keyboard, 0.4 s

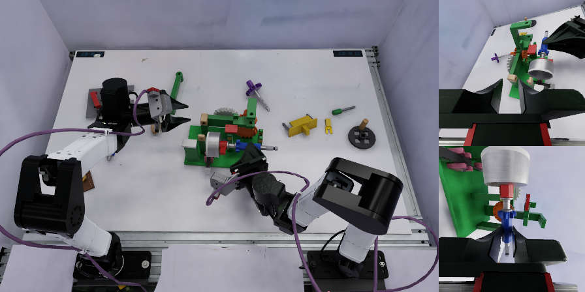R 63 837 451, -41 18 90, 0 -98 20, 21. L -109 762 527, 95 17 26, 20 32 -93, 34. Camera 955, -2 88 48, 100 2 0

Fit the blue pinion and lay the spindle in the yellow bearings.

R> d2 r3 w19 j1 x21
